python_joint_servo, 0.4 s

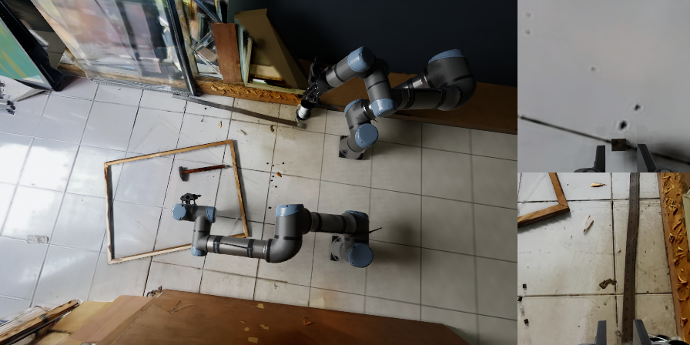R joints -73 -54 -112 -79 82 16, 372 -370 420, 45 -1 -89, -2 -100 0, 22. L joints -86 -150 -43 -77 90 77, 856 225 31, 0 0 -100, -96 -29 1, 26. Camera 505 205 1368, 3 -20 -98, -99 -14 0
right.servo_j([-1.266, -0.942, -1.959, -1.371, 1.425, 0.285])
right.gripper.move(0.022)
left.servo_j([-1.506, -2.627, -0.749, -1.341, 1.570, 1.337])
left.gripper.move(0.026)

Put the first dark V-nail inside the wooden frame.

left.servo_j([-1.506, -2.622, -0.748, -1.341, 1.570, 1.337])
